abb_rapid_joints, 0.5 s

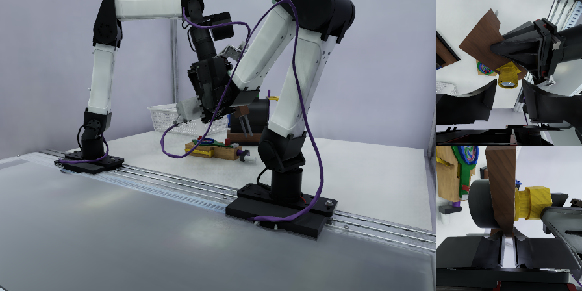R joints 74 73 23 34 45 -97, 221 -45 189, 87 46 -19, 1 36 93, 14. L joints -52 101 104 -77 13 26, 195 18 215, -2 -34 -94, -98 -17 8, 62. Camera -598 -497 284, 83 50 -23, 51 -86 0
T_ROB_R: MoveAbsJ [74.3,72.7,22.7,34.2,45.1,-97.2], vmax, fine, tool0;
T_ROB_R: g_MoveTo 14.0;
T_ROB_L: MoveAbsJ [-52.5,101.4,103.9,-77.5,13.0,26.0], vmax, fine, tool0;
T_ROB_L: g_MoveTo 61.6;

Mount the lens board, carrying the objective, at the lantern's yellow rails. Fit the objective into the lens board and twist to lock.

T_ROB_R: MoveAbsJ [74.3,72.6,22.7,34.2,45.1,-97.2], vmax, fine, tool0;
T_ROB_R: g_MoveTo 0.0;
T_ROB_L: MoveAbsJ [-52.5,102.1,105.1,-77.8,12.9,22.0], vmax, fine, tool0;
T_ROB_L: g_MoveTo 62.1;
